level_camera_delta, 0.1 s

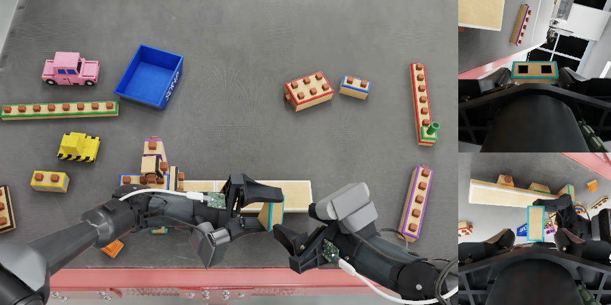R 133 655 221, -57 61 55, -80 -26 -54, 56. L 88 689 253, 98 18 6, 16 -95 25, 63. Camera 840, 3 88 47, 100 -3 0

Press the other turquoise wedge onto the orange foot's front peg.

R497501502498500501499 L501501502498500499459
